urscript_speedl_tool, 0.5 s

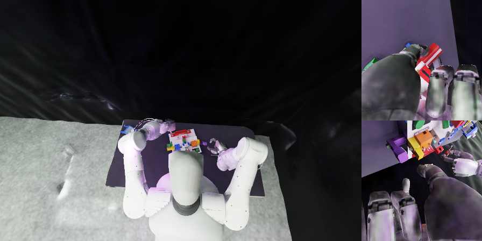R 247 1174 529, -57 71 42, -58 2 -81, 26, tips -39 -77 199, -35 -109 197, -18 -75 99, 1 -78 91, 19 -87 80. L -64 1220 692, -21 84 50, 92 -1 40, 16, tips -40 84 194, -40 108 195, -17 75 101, 3 76 93, 21 82 84. Camera 1324, 2 85 53, 100 -2 0

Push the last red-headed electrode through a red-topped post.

speedl(in_tool([0.000, 0.000, 0.000, 0.00, 0.00, 0.00]), a=5) # right
rq_move(182) # right
set_thumb([0.000, 0.000, 0.000]) # right
set_index([0.000, 0.000, 0.000]) # right
set_middle([0.000, 0.000, 0.000]) # right
set_ring([0.000, 0.000, 0.000]) # right
set_little([0.000, 0.000, 0.000]) # right
speedl(in_tool([0.005, 0.050, -0.006, -0.05, -0.02, 0.03]), a=5) # left
rq_move(223) # left
set_thumb([0.000, 0.000, 0.000]) # left
set_index([0.000, 0.000, 0.000]) # left
set_middle([0.000, 0.000, 0.000]) # left
set_ring([0.000, 0.000, 0.000]) # left
set_little([0.000, 0.000, 0.000]) # left
